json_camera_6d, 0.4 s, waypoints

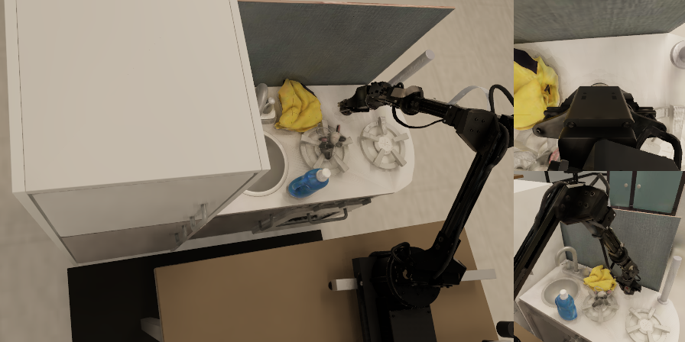R 225 -155 1023, -34 -1 94, 94 -2 34, 31. Camera 850, 32 -29 -90
{"arm": {"position": [0.225, -0.155, 1.023], "rotation": [-0.018, -1.000, -0.015, 0.940, -0.023, 0.339], "gripper": 0.031}}

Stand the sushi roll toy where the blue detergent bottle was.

{"arm": {"position": [0.239, -0.192, 1.039], "rotation": [-0.051, -0.998, -0.036, 0.934, -0.060, 0.352], "gripper": 0.000}}
